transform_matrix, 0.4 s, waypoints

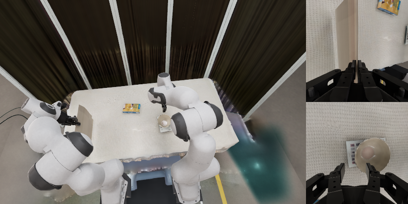R 495 -140 150, -17 -1 -98, -98 -4 17, 42. L 352 462 263, 2 -46 -89, 4 -89 46, 4. Camera -156 -42 1256, 54 -1 -84, -7 -100 -3
right matrix: 0.044 -0.984 -0.173 0.495 -0.999 -0.043 -0.008 -0.140 0.001 0.173 -0.985 0.150; gripper: 0.042
left matrix: 0.999 0.042 0.024 0.352 0.048 -0.888 -0.457 0.462 0.002 0.457 -0.889 0.263; gripper: 0.004

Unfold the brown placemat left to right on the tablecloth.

right matrix: 0.044 -0.984 -0.174 0.495 -0.999 -0.043 -0.009 -0.140 0.001 0.175 -0.985 0.150
left matrix: 0.999 0.042 0.024 0.353 0.049 -0.889 -0.456 0.453 0.002 0.456 -0.890 0.253; gripper: 0.000
